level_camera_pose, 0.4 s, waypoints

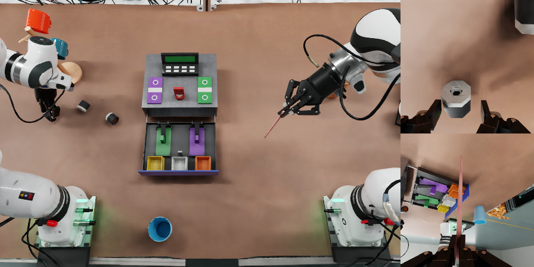R 242 714 336, -68 63 -38, 50 1 -87, 7. L -649 1000 467, -32 87 -37, 74 -1 -67, 59. Camera 1033, -1 93 36, 100 1 0
R561678334432563462550501413007 L338750367468587463574499433059

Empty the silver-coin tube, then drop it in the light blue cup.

R561678334432563462550501413000 L337753368468588464575499434058
